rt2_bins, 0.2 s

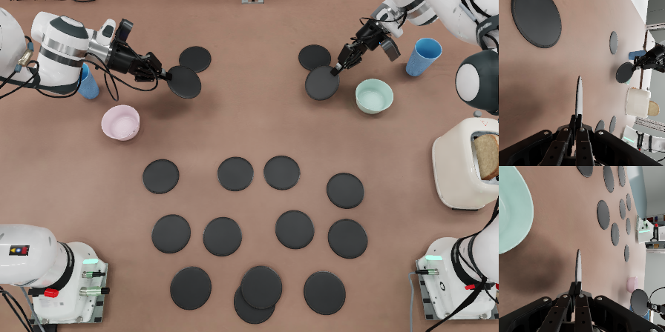R 585 -246 96, -48 67 -56, -27 50 82, 5. L 549 272 134, -5 -83 -56, 0 -56 83, 4. Camera -90 17 1032, 36 1 -93, -1 -100 -2

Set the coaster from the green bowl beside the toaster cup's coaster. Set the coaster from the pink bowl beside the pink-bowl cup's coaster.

0 128 128 124 128 128 129 255 130 124 121 128 128 128 255
